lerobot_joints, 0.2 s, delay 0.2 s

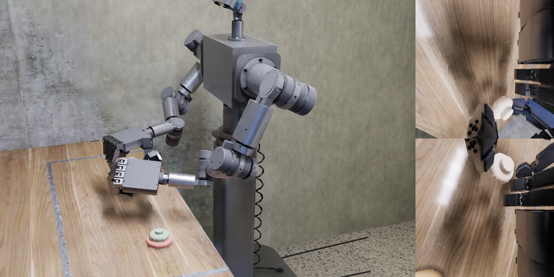R joints 134 -94 -18 61 -48 -65 -60, 398 -24 111, -1 13 -99, -91 41 6, 46, tips -106 -43 148, -131 -99 147, -98 -109 147, -51 -80 42, -35 -101 41. L joints -116 -89 -8 66 83 -57 34, 400 46 98, -3 -60 -80, 94 25 -23, 69, tips -107 45 149, -135 118 148, -111 136 146, -47 84 40, -29 104 40. Torso joints 10. Base. Head 0 60. Camera 655 1703 878, -30 -89 -34, -95 32 0
{"right_j1.pos": 134.1, "right_j2.pos": -93.9, "right_j3.pos": -17.5, "right_j4.pos": 61.4, "right_j5.pos": -48.3, "right_j6.pos": -65.1, "right_j7.pos": -60.1, "right_grip.pos": 29, "right_thumb_x.pos": -106.4, "right_thumb_y.pos": -42.7, "right_thumb_z.pos": 148.4, "right_index_x.pos": -130.6, "right_index_y.pos": -99.3, "right_index_z.pos": 147.2, "right_middle_x.pos": -98.4, "right_middle_y.pos": -108.7, "right_middle_z.pos": 147.0, "right_ring_x.pos": -51.4, "right_ring_y.pos": -80.0, "right_ring_z.pos": 41.7, "right_little_x.pos": -35.1, "right_little_y.pos": -101.3, "right_little_z.pos": 40.7, "left_j1.pos": -116.2, "left_j2.pos": -89.0, "left_j3.pos": -7.7, "left_j4.pos": 65.8, "left_j5.pos": 83.1, "left_j6.pos": -56.8, "left_j7.pos": 33.6, "left_grip.pos": 41, "left_thumb_x.pos": -107.1, "left_thumb_y.pos": 45.3, "left_thumb_z.pos": 148.7, "left_index_x.pos": -134.9, "left_index_y.pos": 118.1, "left_index_z.pos": 148.0, "left_middle_x.pos": -111.5, "left_middle_y.pos": 136.0, "left_middle_z.pos": 146.0, "left_ring_x.pos": -46.9, "left_ring_y.pos": 83.6, "left_ring_z.pos": 39.6, "left_little_x.pos": -28.9, "left_little_y.pos": 103.8, "left_little_z.pos": 39.5, "t1.pos": 9.9, "forward.pos": 0.0, "left.pos": 0.0, "turn_left.pos": 0.0, "pan.pos": 0.0, "tilt.pos": 59.9}

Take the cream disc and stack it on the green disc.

{"right_j1.pos": 134.1, "right_j2.pos": -93.9, "right_j3.pos": -17.5, "right_j4.pos": 61.4, "right_j5.pos": -48.3, "right_j6.pos": -65.1, "right_j7.pos": -60.1, "right_grip.pos": 26, "right_thumb_x.pos": -106.3, "right_thumb_y.pos": -42.0, "right_thumb_z.pos": 148.9, "right_index_x.pos": -130.5, "right_index_y.pos": -99.2, "right_index_z.pos": 147.6, "right_middle_x.pos": -97.9, "right_middle_y.pos": -108.2, "right_middle_z.pos": 146.9, "right_ring_x.pos": -51.7, "right_ring_y.pos": -80.2, "right_ring_z.pos": 41.0, "right_little_x.pos": -35.2, "right_little_y.pos": -101.4, "right_little_z.pos": 40.3, "left_j1.pos": -116.2, "left_j2.pos": -89.3, "left_j3.pos": -7.7, "left_j4.pos": 65.9, "left_j5.pos": 83.1, "left_j6.pos": -56.9, "left_j7.pos": 33.9, "left_grip.pos": 37, "left_thumb_x.pos": -107.2, "left_thumb_y.pos": 46.7, "left_thumb_z.pos": 147.9, "left_index_x.pos": -132.0, "left_index_y.pos": 115.0, "left_index_z.pos": 147.4, "left_middle_x.pos": -108.7, "left_middle_y.pos": 132.9, "left_middle_z.pos": 146.0, "left_ring_x.pos": -47.0, "left_ring_y.pos": 83.8, "left_ring_z.pos": 39.3, "left_little_x.pos": -29.0, "left_little_y.pos": 103.8, "left_little_z.pos": 39.3, "t1.pos": 9.9, "forward.pos": 0.0, "left.pos": 0.0, "turn_left.pos": 0.0, "pan.pos": 0.0, "tilt.pos": 59.8}
